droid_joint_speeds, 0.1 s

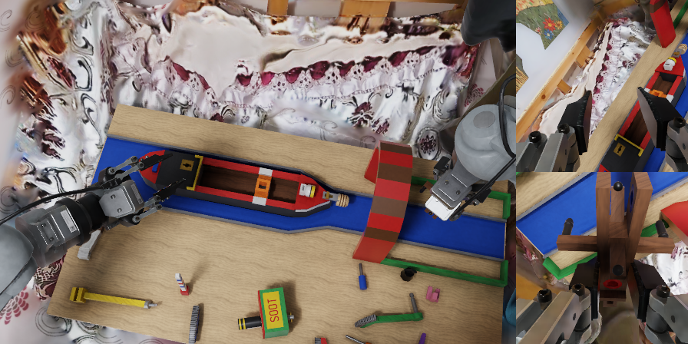R joints -108 -54 60 99 16 6 -56, 513 -267 303, 21 -11 -97, 64 77 5, 23. L joints -32 2 71 -119 -52 3 26, 488 201 423, 63 -65 -42, -77 -46 -44, 39. Camera 106 59 1290, 40 1 -92, 3 -100 0

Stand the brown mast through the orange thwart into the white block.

[0.21, 0.18, 0.03, 0.04, 0.09, 0.19, -0.03, 1.00, 0.06, 0.00, 0.07, -0.31, 0.19, -0.03, -0.52, 0.63]
